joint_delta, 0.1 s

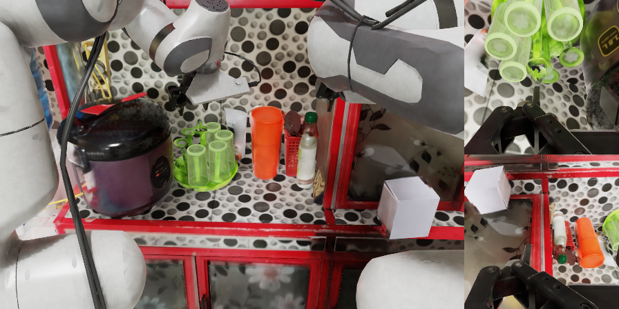R joints 3 -62 10 -160 5 127 8, 354 -177 407, 49 0 -87, 2 100 2, 87. L joints 17 13 -30 -117 42 144 -72, 660 158 250, 41 23 -88, -48 88 0, 64. Camera -308 -6 738, 84 6 -54, 5 -100 -2

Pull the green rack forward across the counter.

L465578520583542462447499
